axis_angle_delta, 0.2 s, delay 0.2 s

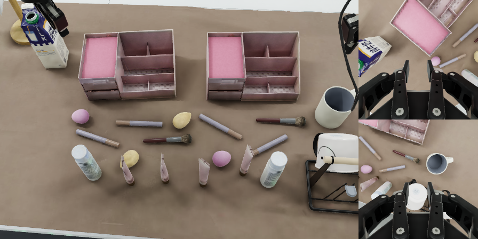R 502 -289 323, 6 9 -99, 37 -93 -6, 35. L 582 369 253, 6 -9 -99, -68 -73 2, 36. Camera -5 -3 863, 50 8 -86, 9 -99 -4

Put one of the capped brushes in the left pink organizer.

right position: -1.1 5.1 -2.8; rotation: 0.30 -0.28 0.91 9.2; gripper: 3.5
left position: 3.5 -0.8 -1.9; rotation: -0.26 -0.18 -0.95 10.8; gripper: 3.5
